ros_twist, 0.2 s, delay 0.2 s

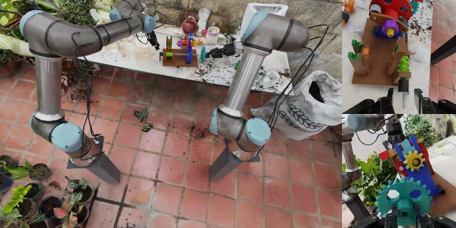R 576 -279 73, -10 98 -20, 89 0 -45, 27. L 599 30 129, -23 -43 -87, -97 0 25, 37. Camera -341 3 944, 49 -4 -87, -4 -100 2

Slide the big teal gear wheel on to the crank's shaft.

right_twist: {linear: {x: 0.000, y: 0.000, z: 0.000}, angular: {x: 0.00, y: 0.00, z: 0.00}}
right_gripper: {position: 0.000}
left_twist: {linear: {x: -0.002, y: -0.004, z: -0.011}, angular: {x: -0.01, y: 0.01, z: 0.00}}
left_gripper: {position: 0.037}
